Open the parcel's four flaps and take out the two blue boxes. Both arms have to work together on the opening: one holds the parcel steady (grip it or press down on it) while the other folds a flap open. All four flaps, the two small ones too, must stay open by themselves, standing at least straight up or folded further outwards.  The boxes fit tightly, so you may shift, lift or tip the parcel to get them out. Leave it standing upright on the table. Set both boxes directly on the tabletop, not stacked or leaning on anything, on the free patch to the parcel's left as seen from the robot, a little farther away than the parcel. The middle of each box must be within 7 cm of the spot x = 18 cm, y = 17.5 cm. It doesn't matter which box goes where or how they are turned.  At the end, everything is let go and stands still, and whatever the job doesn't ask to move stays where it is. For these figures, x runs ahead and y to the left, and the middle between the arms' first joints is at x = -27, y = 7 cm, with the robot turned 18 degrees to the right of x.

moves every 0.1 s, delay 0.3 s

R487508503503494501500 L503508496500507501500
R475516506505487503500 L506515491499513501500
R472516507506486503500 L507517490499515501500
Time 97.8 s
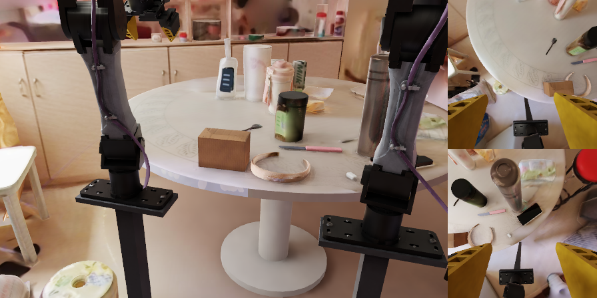C524 R598529447516587547595499470093 L451529489515587548596499471093

R466510510511482503500 L510514489501519501491
R464508513514480503500 L512512489504522500491
R467507512513482503500 L511510490504520500495
R466507514513481503500 L511511489504521500495
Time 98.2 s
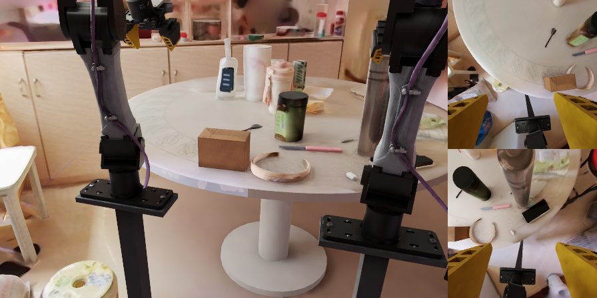C524 R592537447508588546597503477093 L452535487517589541593499463091

R464508516514480503500 L511512490504522500500
R467507514513481503500 L511512490503520499500
R465507513514481504500 L511513489503521499500
R464507515515480504500 L512514489503522499500
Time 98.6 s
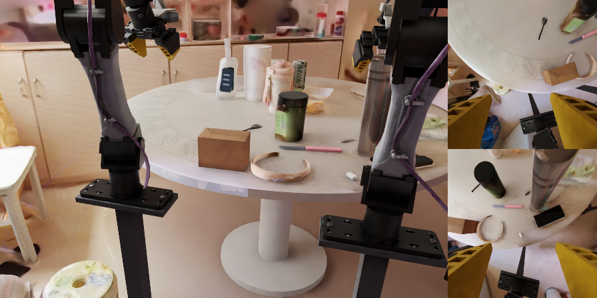C524 R583543449496585553600508494093 L454540483523590537585500447081

R466506513513481504500 L511512489503520499500
R465506514514480504500 L511513488502521499491
R463506515515480505500 L513514488502523499491
R466506512514481504500 L512513488502521499500
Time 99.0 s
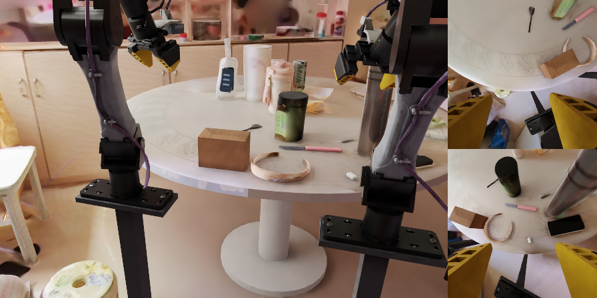C524 R572550452483581557598512513093 L456547480527591531574501433080

R464505512514480505500 L513514487502522499500
R462505514516480505500 L514515486502523499500
R465503512515481505500 L514513486502521498500
R463505512515480505500 L515514485502522498491
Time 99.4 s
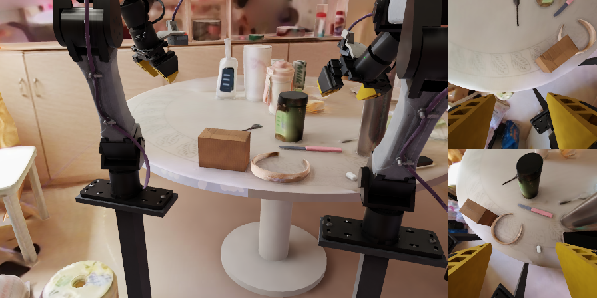C524 R563557454469576557594516530093 L457552477530592525562501421072

R463504514516480506500 L515515485502523498491
R465505512514481505500 L514513486501521498500
R464508512513480506500 L514514485501522498500
R462509514514479506500 L514516484500523498500
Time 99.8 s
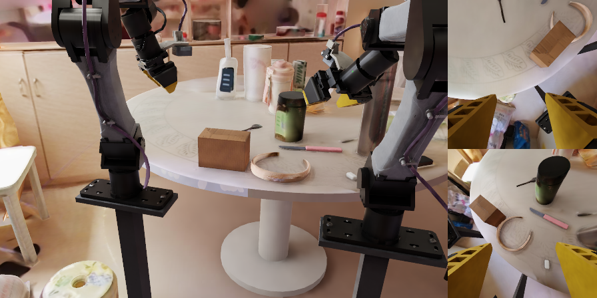C524 R553562456456570557587516547093 L460558474533593518546501411065

R465508512513481506500 L513516484500521498500
R463509511513480507500 L514517484499522498491
R462508511514479507500 L514518484499523498491
R465506510513481506500 L513516485499521498495
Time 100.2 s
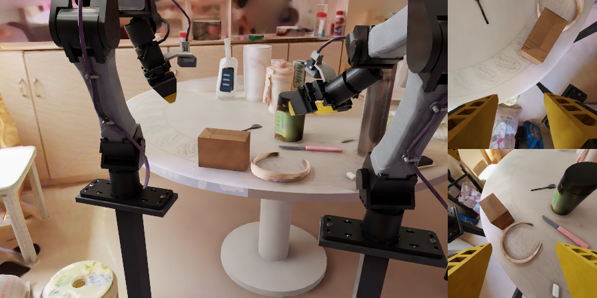C524 R543569459444563553576516563093 L462564471534593511529501404063

R466510507514478507500 L513520483498522498495
R468512505515476508500 L514523481497524498500
R470518501516473509500 L512518484496520498500
R472520497516472509500 L509510488497513498500
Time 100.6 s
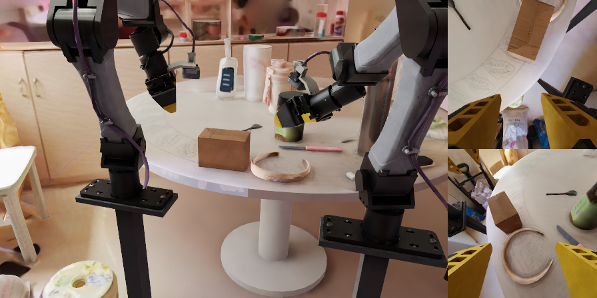C524 R533575461432558546564515576093 L464569468534594505510502401053

R479508496515478508500 L506503493498507497500
R480504496515479508500 L505502492498505497500
R481502495514480508500 L505502491497504497500
R482507494511481507500 L504502491496503497500
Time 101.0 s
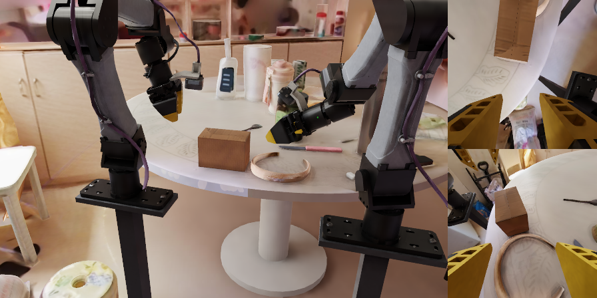C524 R527585462421550535546512588093 L466574466533594500495501400050

R483505496508486506500 L504502490496503497500
R483498499507490505500 L504502490496503497500
R484495502506493505500 L504502490496503497500
R488494502505495504500 L504502490496503497500
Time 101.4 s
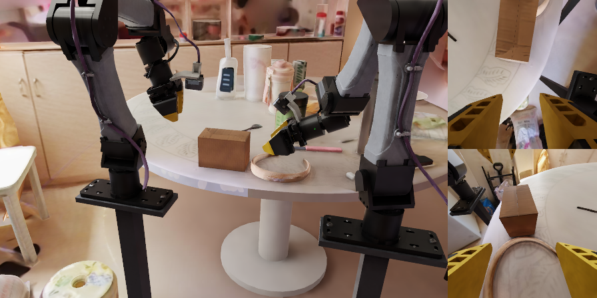C524 R523589461414545526532506595093 L466574466533594500494503400050

R489496502503496504500 L504502490496503497500
R489497501502497503500 L504502490496502497500
R487500500500497503500 L504502490496502497500
R488501501499498503500 L504501490496502497500
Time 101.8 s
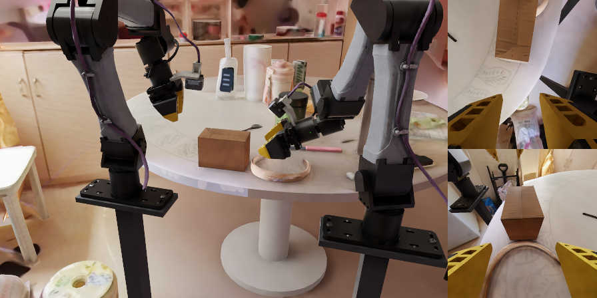C524 R520590461413542524527502596093 L466574466533594500493503400050

R491501501499499503500 L504501490496502497500
R494500501 L504501490496502497500
R496499500 L504501490496502497500
R497500499 L504501490496502497500
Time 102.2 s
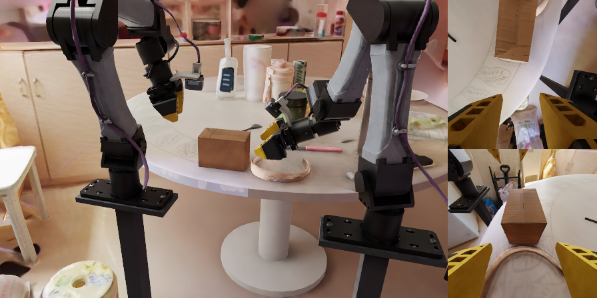C524 R517590462412541523525500597093 L466574466533594500493503400050

R497501498497499501500 L504501490496502497500
R497501497497499501500 L504501491496502498500
R497501497497499501500 L503500492497502498500
R497501497497499501500 L502500493497501499500
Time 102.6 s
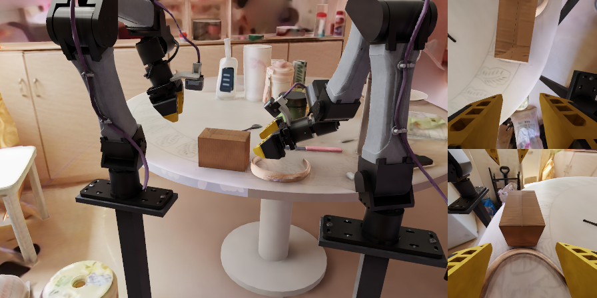C524 R517590463411540524525499597093 L467574466534594500493502400050

R497502497497499501500 L501500494497501500500
R497501497497499501500 L500501494497501500500
R498501498497499501500 L500501494497501500500
R498501498497499501500 L500500494497501500500
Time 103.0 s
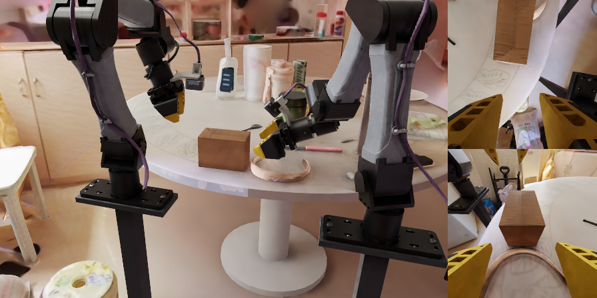C524 R517590462411540524525499597093 L467574465535594499492502400050

R498501498497499501500 L500501494497501500500
R498501498497499501500 L500501494497501500500
R498501498497499501500 L500501494497500500500
R498501498497499501500 L500501494497500500500
R498500498 L500501494497500500500
R498499499 L500501494497500500500
R498498499 L500500494497500500500
R498498500 L500500494497500500500
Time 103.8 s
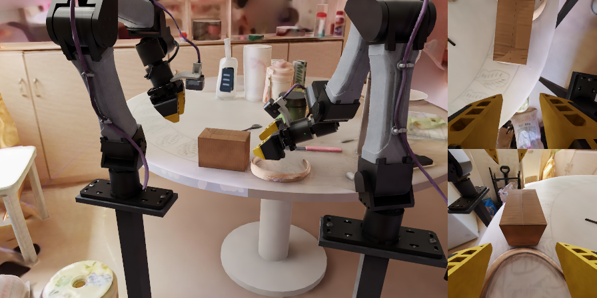C524 R517591462411540523525500597093 L467574465535594499491502400050

R498498500 L500500494
R499497500 L500500494
R499497500 L500501494
R498497500 L500500495
R498497500 L500500496
R499497500 L499500497
R499497500 L500500497
R499497500 L500500498
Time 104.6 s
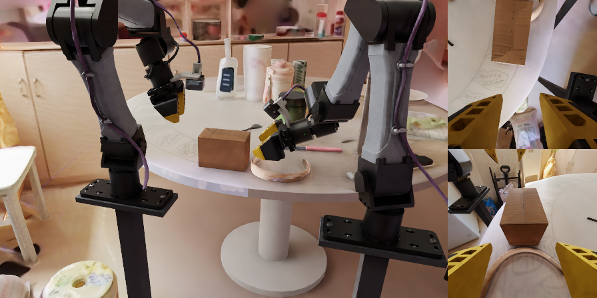C524 R517591462411541522525501597093 L467574464536593497491501400050

R494498503501499502500 L502510498498499501500
R489499507 L504519497
R485498510503499502500 L506525498499498502500
R485495514505500503500 L507526505501497501500
R486493516507501503500 L508524511503496501500
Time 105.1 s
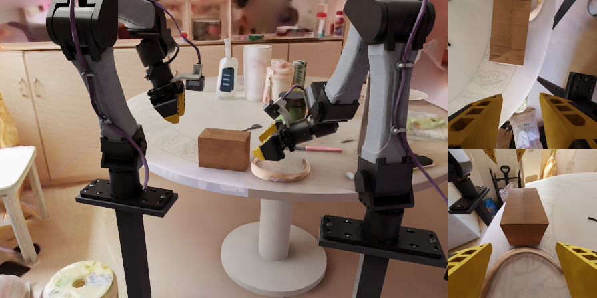C524 R516592461411541522525502597093 L468576463535593495490499400050

R487494516507501503500 L508524513504496501500
R488495515506501502500 L508522513505496501500
R489495515506502502500 L507520513505496501500
R491495515506502501500 L505517513505496501500
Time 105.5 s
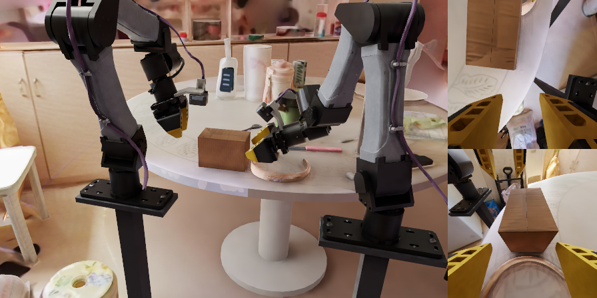C524 R512593462410539519522504597093 L470584460534594491490494401050

R491496514506502501500 L504509514505497500500
R491496514506502501500 L502502514505498500500
R492496514506502501500 L502498513505499499500
R496497510505502501500 L501498511505499500500
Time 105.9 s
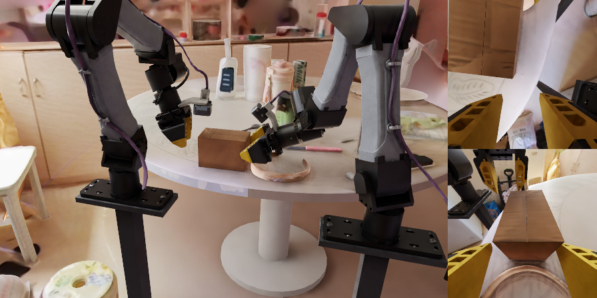C524 R508594463409538518521504598093 L472590460535593492492495401050

R499497507504502500500 L501498511505499500500
R501497505504502500500 L501498511504499500500
R501498504503502500460 L501498511504499500500
R501498504503502500460 L501498511504499500500
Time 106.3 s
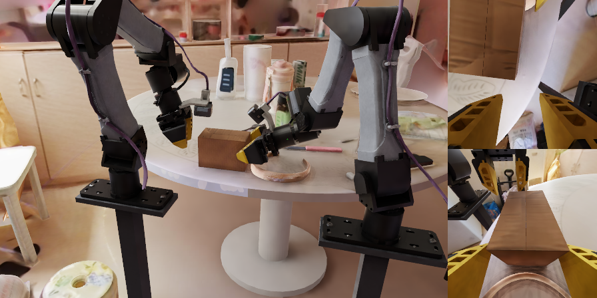C524 R506595464409537518521504598093 L472590460535593493492495400050

R501498504503502500460 L501498511504499500500
R501498504503502500460 L501498511504499500500
R501498504503502500460 L501498510504499500500
R501498504503502500460 L501498509503499500500
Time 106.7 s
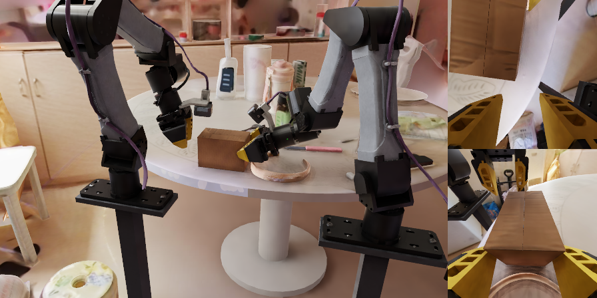C524 R506595464409537518521504598073 L472590460535593493492496400050

R501498504504502500490 L500498507
R501498504504502500490 L500498506
R501498503503501500490 L500498505
R501498503503501500490 L500498505
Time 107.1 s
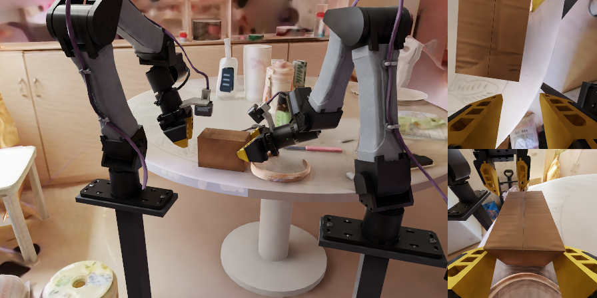C524 R506595464409537518522504598073 L472590462536593495492497400050

R501498503503501500490 L500498505
R501498502503501500490 L500498505
R501498502503501500490 L500498505
R501498503503501500490 L499498505
R501498502503501500490 L499498505
R501498502503501500490 L500498504
R501498503503501500490 L500498504
R501498502503501500490 L500498504
R501498503503501500490 L500498504
R501498503503501500490 L500498504
R501498502503501500490 L500498504
R501498502503501500490 L499498504
R501498502503501500490 L499498504
R501498502503501500490 L499498504
R501498502503501500490 L500498504
R501498502503501500490 L500498504
R501498502503501500490 L500498503
R501498502 L500498503
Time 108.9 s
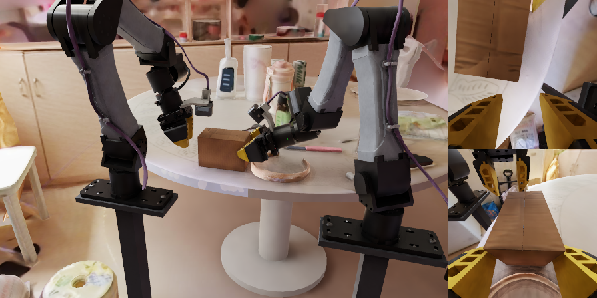C524 R506595464409537519522504597073 L473590462536593495492498400050

R500498502 L499498503
R500498502 L499498503
R500498502 L499498503
R500498502 L500499503
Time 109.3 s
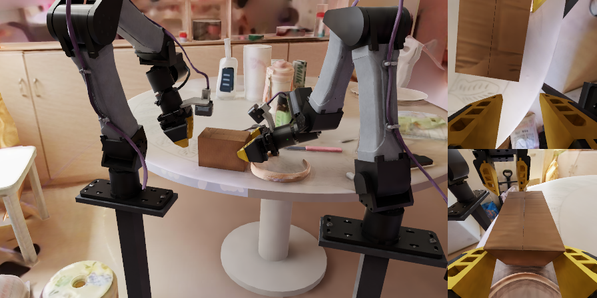C524 R506595464409537520523503597073 L473590462536593495492498400050

R500498501 L500499503
L500499502
L499499502
L499499502
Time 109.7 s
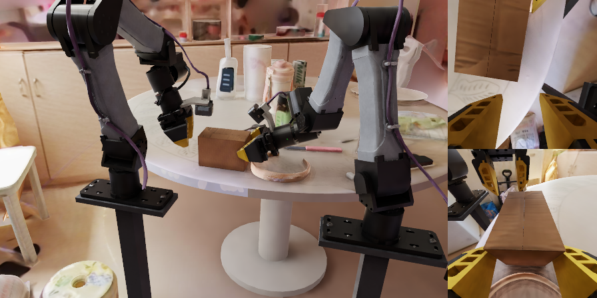C524 R507595465409537521523503597073 L473590462536593495492498400050

R500499500 L506502500
R500500499500500500490 L514504497501501502500
L521504497501502502500
L522503497
L522502499501499501500
L527498500502500498500
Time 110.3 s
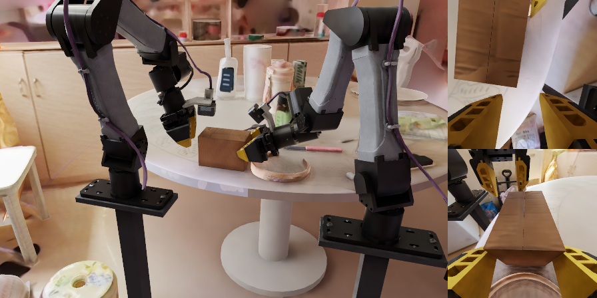C524 R507595465409537521523502597073 L476590461536593495489499401050

L525486498501502495500
L523474495500503492500
R498499499 L523465494499504489500
R498499499 L522459494499505488500
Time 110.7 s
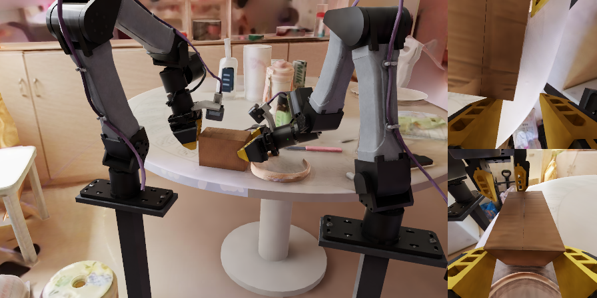C524 R507595465409537521524503597073 L478591461527596497492499400050

R498499499 L519466502500505488500
R497499498 L515473508499505488500
R497500498 L510480513499505488500
R497500498 L506484515498505489500
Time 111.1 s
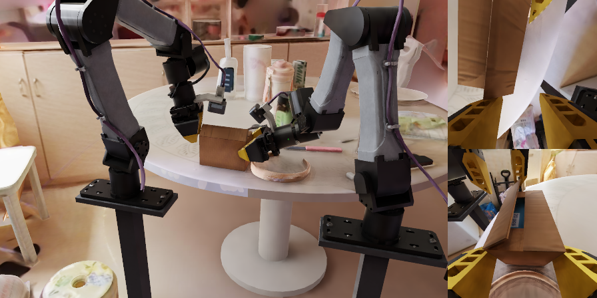C524 R507595465410537522525503597073 L478585461525597496493498400050

R497500497 L512498505496505491500
R497500497 L518512494493504493500
R497499497 L523518487491503493500
R498499497 L525521486491502492500
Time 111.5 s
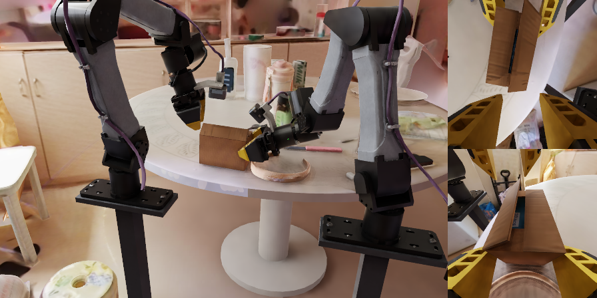C524 R507595465410537522525503597073 L480580467532595497491500400050

R498499497 L515512474490500493500
R498499497 L505502464490499493500
R498499497 L499496462495499492500
R498499497 L497493461500499490500
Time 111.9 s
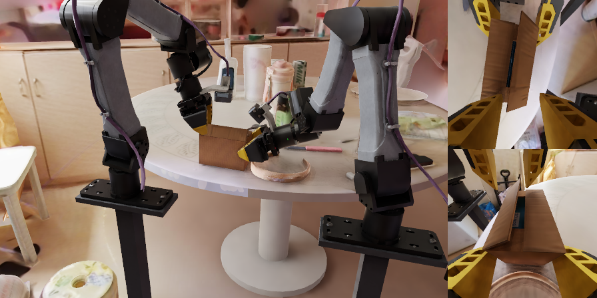C524 R507595465410537522525503597073 L485583465537592490488494401050

R498499497 L496494460501500490500
R498499497 L496497460501500491500
R499499498 L504491483501501493512
L510486505501503494512
